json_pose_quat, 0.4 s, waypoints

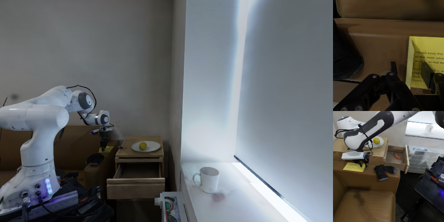R 573 440 190, -12 -11 -99, 74 65 -16, 42. Camera -200 -848 732, 79 60 -13, 61 -79 2
{"arm": {"position": [0.573, 0.440, 0.190], "rotation": [0.035, -0.411, -0.908, 0.074], "gripper": 0.042}}

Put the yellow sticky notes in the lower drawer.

{"arm": {"position": [0.573, 0.441, 0.190], "rotation": [0.033, -0.412, -0.908, 0.073], "gripper": 0.002}}
